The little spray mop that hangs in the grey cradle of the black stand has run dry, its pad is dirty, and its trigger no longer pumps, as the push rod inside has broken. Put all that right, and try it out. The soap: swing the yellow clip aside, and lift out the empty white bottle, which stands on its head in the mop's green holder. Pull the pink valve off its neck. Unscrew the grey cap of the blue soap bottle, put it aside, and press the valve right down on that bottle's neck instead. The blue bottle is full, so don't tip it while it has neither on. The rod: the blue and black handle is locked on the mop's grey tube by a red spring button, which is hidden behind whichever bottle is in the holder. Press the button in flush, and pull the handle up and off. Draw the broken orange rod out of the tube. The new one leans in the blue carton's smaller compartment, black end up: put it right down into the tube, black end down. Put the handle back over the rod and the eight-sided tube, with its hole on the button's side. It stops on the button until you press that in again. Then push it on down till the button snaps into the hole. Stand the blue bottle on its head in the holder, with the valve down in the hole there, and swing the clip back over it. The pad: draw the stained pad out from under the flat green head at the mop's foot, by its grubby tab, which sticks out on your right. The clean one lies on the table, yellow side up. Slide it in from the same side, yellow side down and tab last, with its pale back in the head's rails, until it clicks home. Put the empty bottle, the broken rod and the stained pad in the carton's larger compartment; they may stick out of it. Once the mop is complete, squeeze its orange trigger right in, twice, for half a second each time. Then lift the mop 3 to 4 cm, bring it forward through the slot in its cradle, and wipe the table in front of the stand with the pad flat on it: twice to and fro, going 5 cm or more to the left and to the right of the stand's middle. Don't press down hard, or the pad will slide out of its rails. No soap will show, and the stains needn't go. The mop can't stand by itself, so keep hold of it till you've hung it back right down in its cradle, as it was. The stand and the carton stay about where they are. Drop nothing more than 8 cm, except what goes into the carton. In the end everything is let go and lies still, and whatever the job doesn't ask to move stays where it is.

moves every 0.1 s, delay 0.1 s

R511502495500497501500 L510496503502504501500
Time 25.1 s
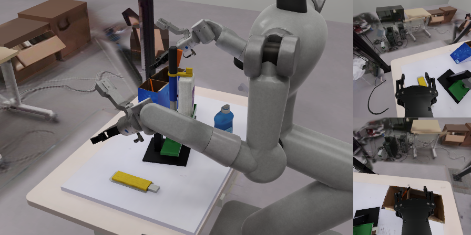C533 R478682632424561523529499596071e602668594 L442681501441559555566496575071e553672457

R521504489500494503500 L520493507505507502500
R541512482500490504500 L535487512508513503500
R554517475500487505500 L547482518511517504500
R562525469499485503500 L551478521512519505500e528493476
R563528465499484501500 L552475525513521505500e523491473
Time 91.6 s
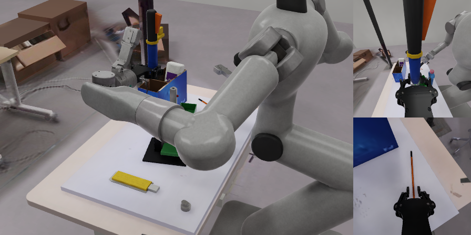C533 R551732620469585543581500559029e648652598 L483637531546517587588500453029e510624420

R499509501500499500500
R498507501
R500507502500500500492
R500507501500500500492
R499507500500500500494
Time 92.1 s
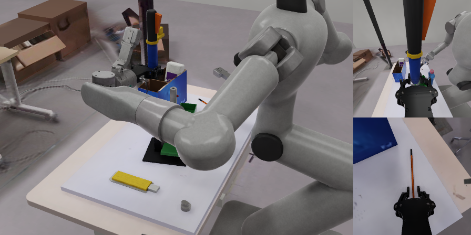C533 R551735621468585543580500560025e647652598 L483637531546517587588500453029e510624420

R499506499
R501505498499500500480
R502503498499500500480
R502502497499500499489
R502501498499500499495
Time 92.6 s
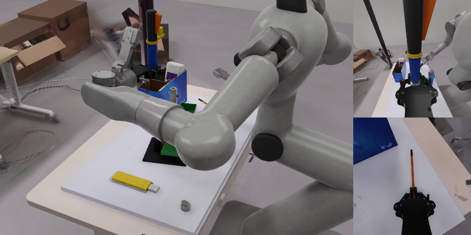C533 R551736621468584543580501560006e647653598 L483638531546517587588500453029e510624420

R501501499500500500495
R501501499500500500495
hold
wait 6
R501489500
R501478500
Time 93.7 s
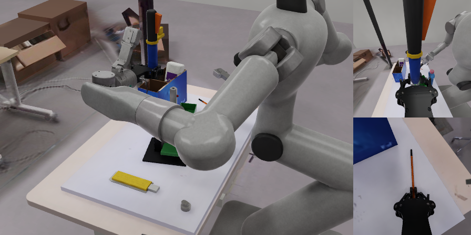C533 R551736620468585542580501559006e647652598 L483638531546517587588500453029e510624420

R494465500512495504495
R489460497523491507495
R488464487525488508495
R487466487526488508495e506501489
R488467487527487508495e506503486
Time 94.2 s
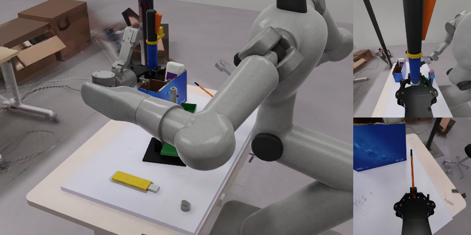C533 R547718619455564562572486568006e650650598 L483638531546517587588500453029e510624420

R489469485526488508495
R488468484526488508495
R485465484527487509495
R482463483527487509495e501505489
R482463482528487508495e502505486
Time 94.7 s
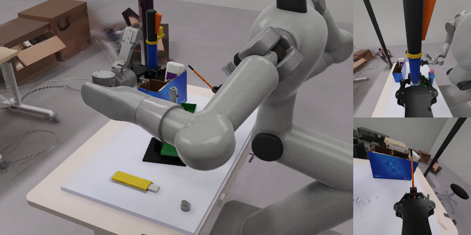C533 R540700611432521570560461570006e650651595 L483638531546517587588500453029e510624420

R484464480527488507495
R482461479527487508495
R477457476528487508495e494505500
R476456474529487508495e494506498
R476456473528489508495
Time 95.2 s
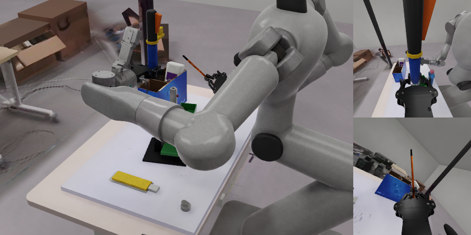C533 R530679599416479551550435556006e648654594 L483638531546517587588500453029e510624420

R475454471529489508495
R473452469529489509495
R473452469529489509495
R474453471529489509495e480501520
R475454472530488510495e479499523
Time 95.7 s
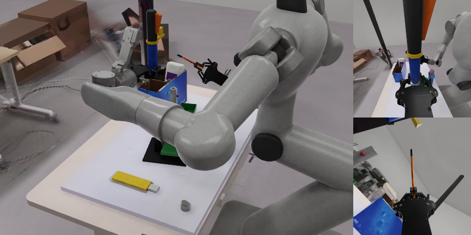C533 R517658582414451514551418528006e641655601 L483638531546517587588500453029e510624420

R478458476530489510495
R480460478530489510495
R483465480529488509495
R484467482529487509495
R486471484530487508495
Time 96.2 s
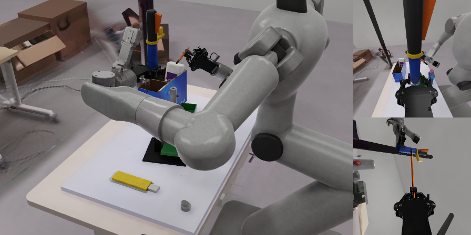C533 R507641568423445468559419497006e630651614 L483638531546517587588500453029e510624420

R487472486531488508495
R489474487531488508495
R490475488530487508495
R492477489530487508495
R492480491530488509495
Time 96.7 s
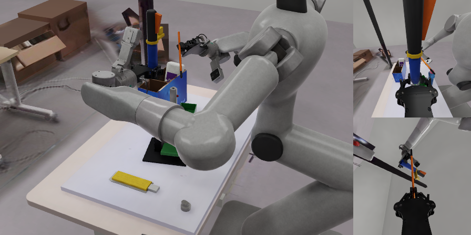C533 R503631559441467426570433474006e618642627 L483638531546517587588500453029e510624420

R492481491530488509495
R493481491530487509495
R493481490529487510495
R493482490529488510495
R494483489529489511495
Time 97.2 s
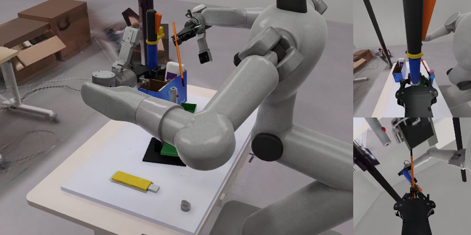C533 R500627554462508408583459463006e602632634 L483638531546517587588500453029e510624420

R495482489529489512495
R495483489528489513495
R495483490527489514495
R496490491520492511495
R497496493514494508495
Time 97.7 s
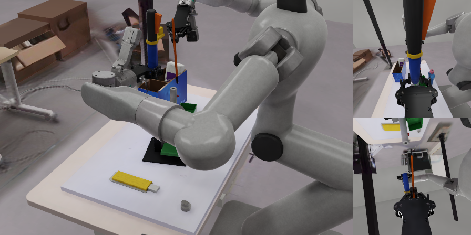C533 R498623549474547415594493467006e584620636 L483638531546517587588500453029e510624420

R499506496508497504495
R499509498503499502495e501493502
R500506500e503495502
R500501502
R499497501
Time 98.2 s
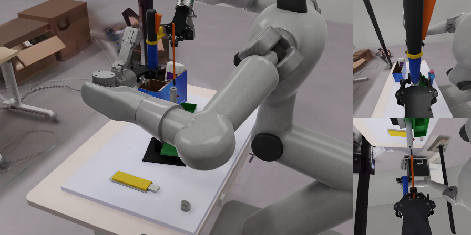C533 R498626548476554419596499471006e581615636 L483638531546517587588500453029e510624420

R499498501
R499498501
R499498500
R499498501
R499498501
R499498501
R499498501
R499498501
R499498500
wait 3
R500502500
R499505500
R500507500
R500509500
R500510500
R501509500
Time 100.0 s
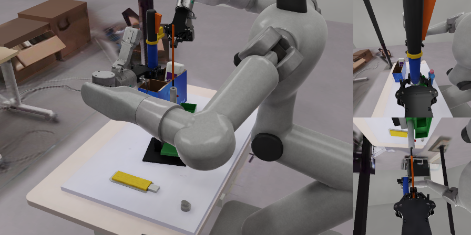C533 R497628548475554419596501471006e582616636 L483638531546517587588500453029e510624420

R501508500
R501509500e503497502
R500510501e503496502
R500505502
hold
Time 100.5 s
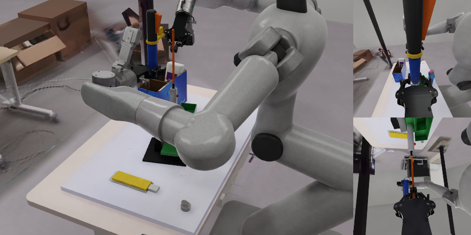C533 R498631548475553419596500471006e583616636 L483638531546517587588500453029e510624420

hold
hold
R500513499
R499524498
R500538497
R500544496
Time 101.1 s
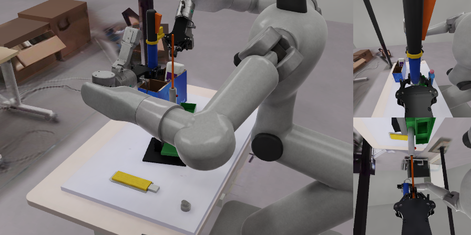C533 R497637548475554419596501471006e584617636 L483638531546517587588500453029e510624420

R501547496
R501546496
R502536496e500503499
R502526496e499497501
R500517499
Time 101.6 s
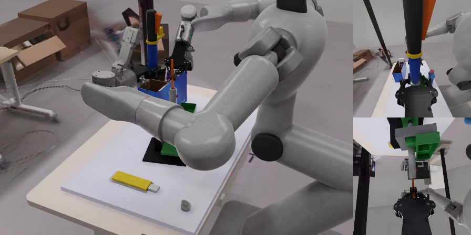C533 R497657546475553419596500471006e585623635 L483638531546517587588500453029e510624420

R500515500
R500510499500500500534
R501505499500500499534
R501501499499499499528
R501501499499499500509
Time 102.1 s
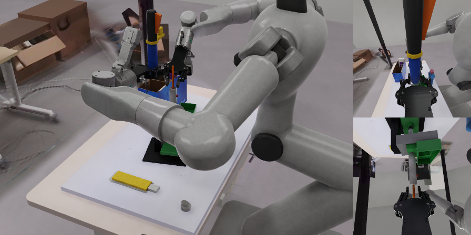C533 R497662546475554419596500471035e585623635 L483638531546517587588500453029e510624420

R501501498
R501501498
R501501498
R501501499
R501501499
R501501499
R501501499
R501501499
R501501499
R501501499
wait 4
R500505499496499501500 L505499507500497500490
R500510499492498502500 L510499513500495500490
R501517499487497502505 L520499522500491500490
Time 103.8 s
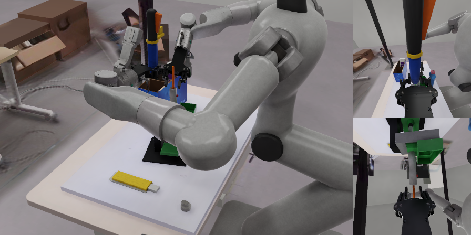C533 R497663546476550417596501473039e585624634 L484637533544517588590500456029e511623419

R501521499483497502505 L525499530500488500490
R501524499482497502506 L531499532499488500490
R501525498482496502500e492521487 L531498532499487499490
R500520498485497501500e489517487 L526498524500490499490
R499517499489498501500 L521499518500494500490
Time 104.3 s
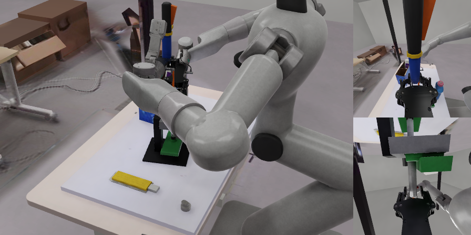C533 R497671545480521404598500479046e585634630 L495637548522518596597500478029e515621414

R499509499494499501500 L510507509
R499504499 L506513503
L501517500
L500517501
L500522501
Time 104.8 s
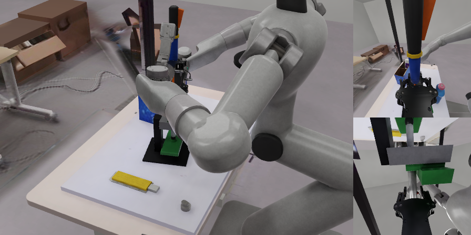C533 R497675545481514403598500481046e582638627 L499642551518518597598500482029e516622414

L501527501
L501531500
Re497494502 L501532500e505519505
Re497494503 L501529500e506518505
R499501502 L500524501
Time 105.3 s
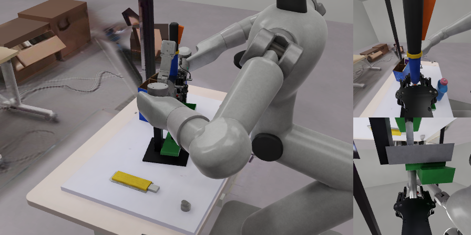C533 R497674545481513403598500481046e582637627 L499656551518519597598500481029e517628416

R499501502 L500513501
L501505500
hold
hold
hold
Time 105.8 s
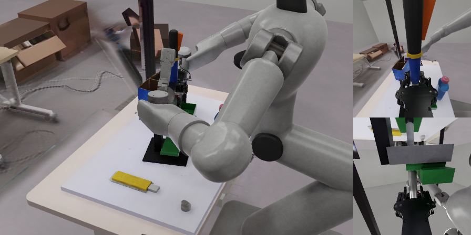C533 R497675545481514403598500481046e582636627 L499660551518518597598500482029e518631417

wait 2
L500503500
L500505500
L501506501
L501506501
L501506501
L500506500
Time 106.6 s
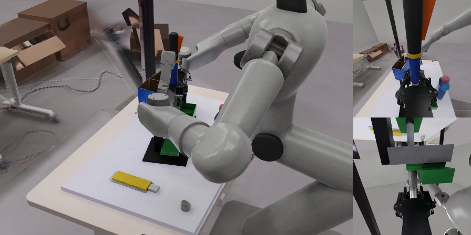C533 R497675545481514403598500481046e582636627 L499663551518518597598500482029e518632418

L501506500
L501507500
L501507501
L501507501
L501506501
